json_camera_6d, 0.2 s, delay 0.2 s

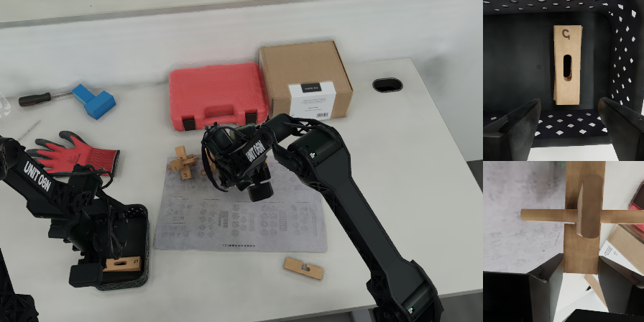R 53 -5 1055, 35 -12 93, -28 -96 -2, 28. L -310 209 908, 8 56 82, 8 82 -57, 46. Camera 949, 0 -56 -83
{"right": {"position": [0.053, -0.005, 1.055], "rotation": [-0.895, 0.255, 0.367, -0.282, -0.959, -0.021], "gripper": 0.028}, "left": {"position": [-0.310, 0.209, 0.908], "rotation": [0.994, -0.111, -0.022, 0.079, 0.818, -0.570], "gripper": 0.046}}

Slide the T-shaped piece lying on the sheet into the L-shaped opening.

{"right": {"position": [0.053, 0.000, 1.066], "rotation": [-0.893, 0.257, 0.370, -0.291, -0.956, -0.036], "gripper": 0.000}, "left": {"position": [-0.310, 0.209, 0.908], "rotation": [0.994, -0.111, -0.023, 0.078, 0.817, -0.571], "gripper": 0.046}}
